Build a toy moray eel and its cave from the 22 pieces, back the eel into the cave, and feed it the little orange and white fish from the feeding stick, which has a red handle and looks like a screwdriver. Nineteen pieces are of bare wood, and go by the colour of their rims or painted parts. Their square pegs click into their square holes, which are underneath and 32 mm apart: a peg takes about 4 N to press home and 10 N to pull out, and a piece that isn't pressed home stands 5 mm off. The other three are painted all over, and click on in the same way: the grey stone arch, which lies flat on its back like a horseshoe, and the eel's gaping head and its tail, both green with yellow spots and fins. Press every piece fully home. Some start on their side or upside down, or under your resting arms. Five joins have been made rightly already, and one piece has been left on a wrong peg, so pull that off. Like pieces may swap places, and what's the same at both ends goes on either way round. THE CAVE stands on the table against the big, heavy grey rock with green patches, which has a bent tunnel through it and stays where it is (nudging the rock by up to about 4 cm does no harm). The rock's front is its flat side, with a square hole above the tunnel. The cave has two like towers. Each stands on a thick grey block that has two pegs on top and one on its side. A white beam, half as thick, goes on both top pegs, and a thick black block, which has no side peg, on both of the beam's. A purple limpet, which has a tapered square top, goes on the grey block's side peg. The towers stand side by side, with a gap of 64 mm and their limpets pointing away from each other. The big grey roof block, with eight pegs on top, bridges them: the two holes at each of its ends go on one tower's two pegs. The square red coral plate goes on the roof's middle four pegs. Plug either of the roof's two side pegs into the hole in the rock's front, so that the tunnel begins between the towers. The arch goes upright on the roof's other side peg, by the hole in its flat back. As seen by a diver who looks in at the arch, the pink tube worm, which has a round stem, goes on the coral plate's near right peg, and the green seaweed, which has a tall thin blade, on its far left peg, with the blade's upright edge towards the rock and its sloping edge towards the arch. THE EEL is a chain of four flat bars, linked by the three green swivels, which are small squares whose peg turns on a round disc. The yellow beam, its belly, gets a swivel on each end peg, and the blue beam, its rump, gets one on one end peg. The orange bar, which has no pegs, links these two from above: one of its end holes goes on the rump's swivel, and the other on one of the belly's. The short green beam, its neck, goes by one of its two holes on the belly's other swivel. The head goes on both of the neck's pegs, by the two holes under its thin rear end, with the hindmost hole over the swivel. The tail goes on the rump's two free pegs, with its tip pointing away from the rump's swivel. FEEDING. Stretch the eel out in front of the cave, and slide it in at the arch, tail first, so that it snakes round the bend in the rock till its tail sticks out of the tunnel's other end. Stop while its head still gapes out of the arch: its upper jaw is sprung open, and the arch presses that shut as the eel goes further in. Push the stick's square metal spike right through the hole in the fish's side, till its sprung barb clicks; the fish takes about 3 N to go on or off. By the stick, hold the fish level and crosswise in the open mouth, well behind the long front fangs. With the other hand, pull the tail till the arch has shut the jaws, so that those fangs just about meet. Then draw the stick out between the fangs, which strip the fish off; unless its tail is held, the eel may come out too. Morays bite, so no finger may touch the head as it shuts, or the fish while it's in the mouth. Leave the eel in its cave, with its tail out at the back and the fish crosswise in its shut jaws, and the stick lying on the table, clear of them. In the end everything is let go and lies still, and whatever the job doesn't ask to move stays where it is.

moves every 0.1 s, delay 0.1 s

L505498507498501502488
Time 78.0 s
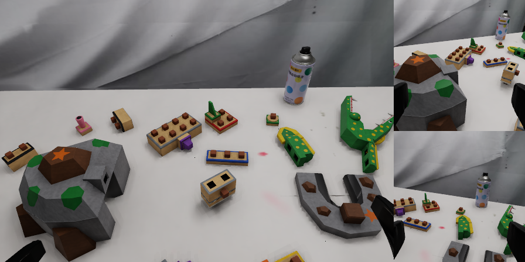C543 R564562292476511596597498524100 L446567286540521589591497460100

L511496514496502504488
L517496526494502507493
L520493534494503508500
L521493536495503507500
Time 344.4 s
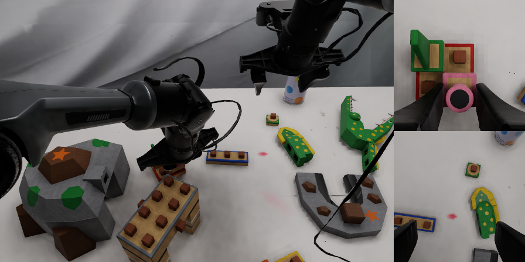C543 R539568355498593538600500504075 L489606343480592533587502549030

L501493502
L501494502
L501494503
L501496503
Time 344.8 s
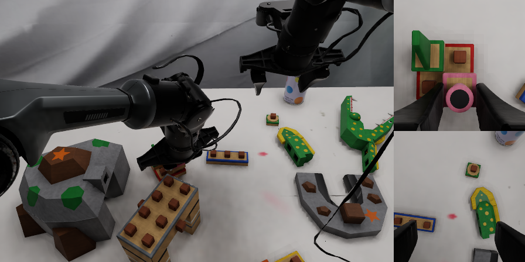C543 R539568355498593538600500504075 L489605343480592533587501549030

L501497502
L500498502
hold
hold
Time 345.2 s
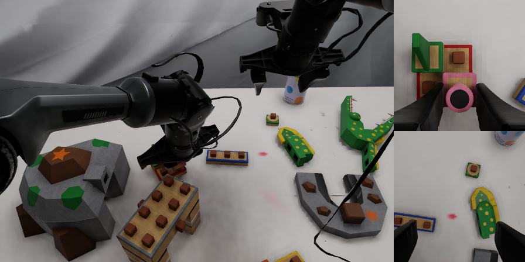C543 R539568355498593538600500504075 L489604343481592534587500549031

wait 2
L500501499
L501503498502499500490
L501503498
L501503498
L501503498
L501504498
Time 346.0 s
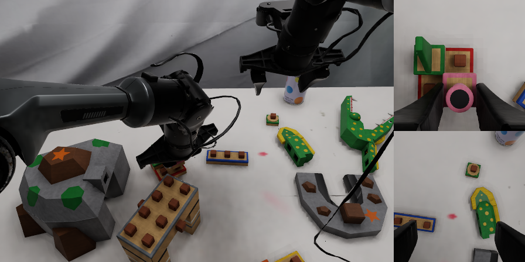C543 R539568355498593538600500504075 L489604344480592535586500550031

L501504497
L502503497
L501503498
L502502498
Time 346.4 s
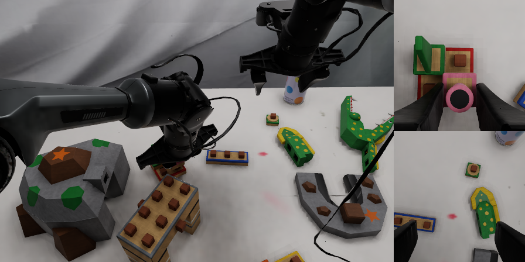C543 R539568355498593538600500504075 L489604343480592535586500550031

L501502498
L501502498
L500502499
hold
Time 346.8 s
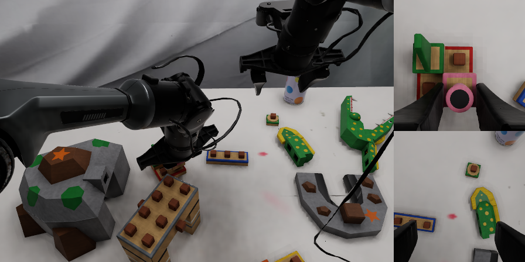C543 R539568355498593538600500504075 L489604343480591535587500550031

hold
L501502499
L501503498499500499490
L501502498
L501502498
L501502498
L501502498
L501502499
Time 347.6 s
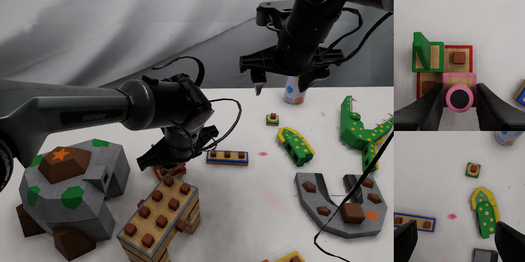C543 R539568355498593538600500504075 L489605343480592535587499550031

hold
hold
hold
hold
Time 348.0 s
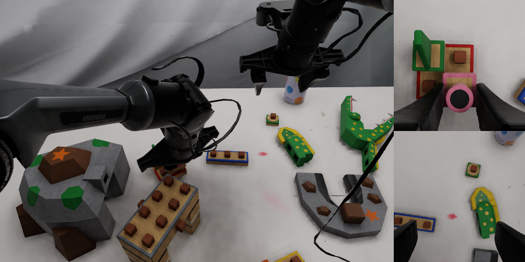C543 R539568355498593538600500504075 L489605342481592535586499550030

hold
L500501501500501500490
L500501501
L500501501
L499502501
L499503500
L499503500
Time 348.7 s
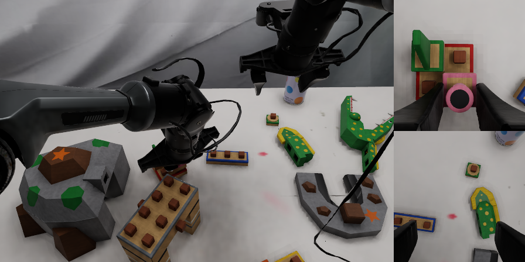C543 R539568355498593538600500504075 L489605343481592535587499550030

L498504500
L498504500
L498504499
L498505499
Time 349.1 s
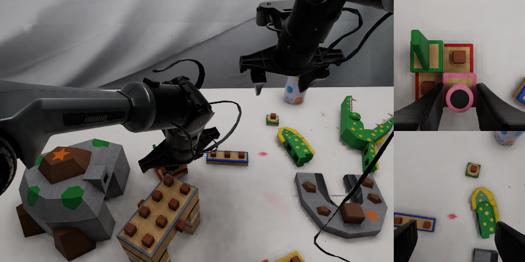C543 R539568355498593538600500504075 L490606343482592535587498550030

L497506499
L497507499
L498507499
L498507498
L497507499
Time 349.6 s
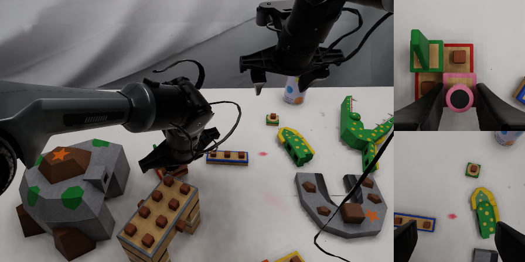C543 R539568355498593538600500504075 L490606343482592535587498549030

L497507499
L497507498
L498506499
L498506499
L498505498
L498504498
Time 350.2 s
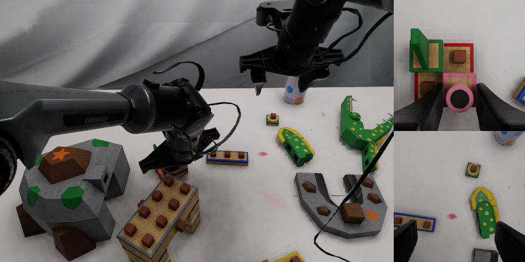C543 R539568355498593538600500504075 L490607343482592536587498549030

L498504499
L498503499
L498503499
L498503499
L498503499
L498503499
L499502499
L499502499
L499502499
L499502499
L499502499
L499502499
L499502499
L499502499
L497509496498500502490
L495516493496499504490
L493522491494499504490
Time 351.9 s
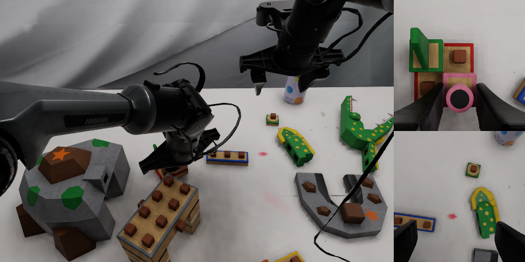C543 R539568355498593538600500504075 L490607343482592536587498549030

L491527489493499505490
L492526490493499505490
L493524490494499504490
L493524489494498504490
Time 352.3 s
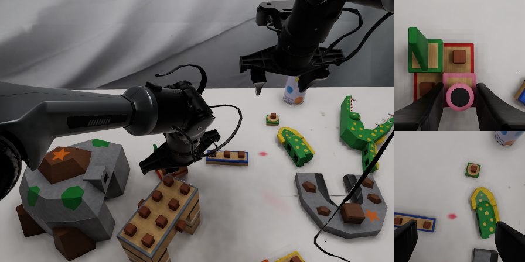C543 R539568355498593538600500504075 L490607343481591536587499549030

L493524489494498503490
L494523490494499503490
L497513495497499502490
L500504499499500500490
L500502500500500499490
L501500501500500499490
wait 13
L500500499
L499498499
L499498499
L500499498
L500499498
L501499498
L500499499
L500499500
L499499501
L498499501
L498499501
L498499500
L499498499
L499499499
hold
hold
L497506497498499501490
L495513494496499502490
L492523490494498504490
L491530487492498505490
L491530487492498505490
L491529487493498504490
L492528488493498504490
